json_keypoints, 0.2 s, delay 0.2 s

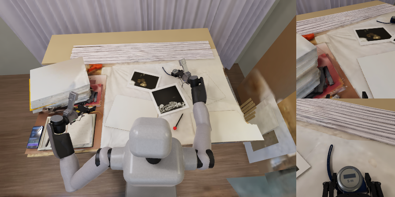R 738 -199 40, 77 36 -53, 42 -91 0, 61. L 367 423 129, 74 -32 -59, -40 -92 -1, 70. Camera -149 19 1083, 52 1 -86, 1 -100 -1
{"right": {"points": [646.0, -242.3, 103.7, 720.9, -162.3, 40.2, 755.1, -235.4, 39.8]}, "left": {"points": [277.7, 460.6, 200.2, 349.0, 381.3, 129.0, 384.8, 464.3, 129.8]}}

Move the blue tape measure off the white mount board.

{"right": {"points": [646.2, -242.6, 94.4, 722.6, -166.0, 30.6, 754.0, -233.4, 30.5]}}
